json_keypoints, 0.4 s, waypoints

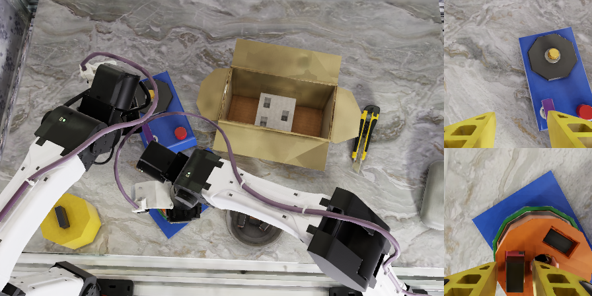R 183 118 77, -4 30 -95, 99 15 1, 26. L 337 232 206, 56 17 -81, 24 -97 -4, 38. Camera -3 -5 935, 35 3 -94, 4 -100 -2
{"right": {"points": [187.7, 82.6, 191.7, 160.8, 114.7, 77.0, 205.8, 121.6, 77.4]}, "left": {"points": [269.1, 211.2, 303.4, 343.7, 204.0, 205.3, 329.7, 260.2, 207.6]}}

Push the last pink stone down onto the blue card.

{"right": {"points": [188.0, 84.7, 218.0, 161.3, 115.1, 102.8, 205.7, 121.9, 103.1]}, "left": {"points": [269.0, 211.3, 303.5, 343.8, 203.4, 205.4, 329.5, 260.9, 207.8]}}
